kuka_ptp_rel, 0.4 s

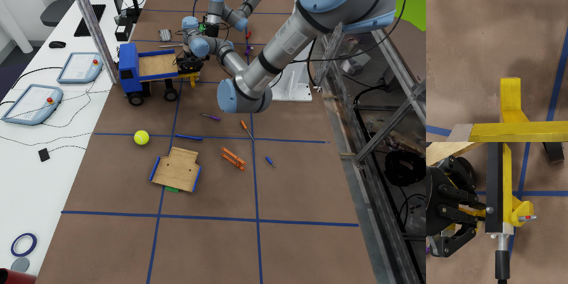R joints 33 -63 94 -44 113 72, 451 -70 124, 15 53 -83, 19 -84 -50, 0. L joints -35 -146 -72 -96 -112 -168, 538 18 74, 6 -4 -100, 98 21 5, 20. Camera 379 1118 998, 2 -57 -82, -100 -3 0

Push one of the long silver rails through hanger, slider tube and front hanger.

R: PTP_REL {A1 0.84, A2 1.13, A3 -1.49, A4 0.29, A5 0.81, A6 -0.20}
L: GRIP(0.0)
